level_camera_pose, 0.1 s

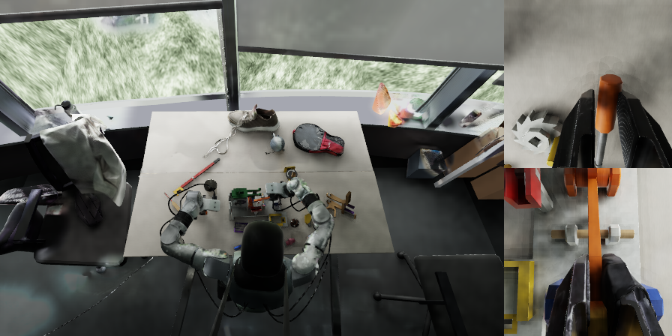R 108 1092 411, -60 80 -3, -6 0 100, 9. L -193 1131 356, 7 100 0, -2 0 -100, 15. Camera 1154, 2 89 46, 100 -2 0
R527773353440580497494500600009 L452783339507600500498500400015

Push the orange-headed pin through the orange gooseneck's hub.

R527773353440580497494500600000 L451779337508600499485501401000
